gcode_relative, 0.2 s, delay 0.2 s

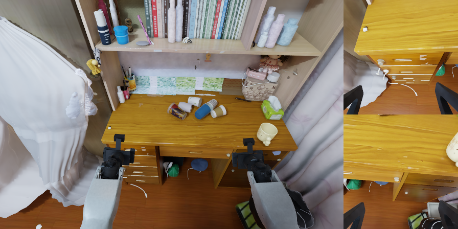R 593 -299 134, 78 -10 -61, -1 -99 15, 89. L 601 298 153, 79 9 -61, 0 -99 -14, 89. Base. Camera 155 60 872, 69 -1 -72, 0 -100 0

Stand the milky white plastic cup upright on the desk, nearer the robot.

M100 (base) 9.6 -1.5 0.0
